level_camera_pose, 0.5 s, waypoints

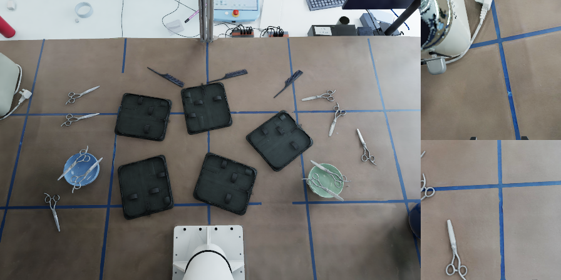R 808 824 308, -9 100 0, 100 9 0, 52. L -838 837 297, -4 100 -2, 98 4 -19, 51. Camera 1041, 1 96 29, 100 -1 0
R702706327491600500600509500052 L290709324496600498598504481051

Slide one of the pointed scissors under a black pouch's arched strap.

L308729311489599497557504418052
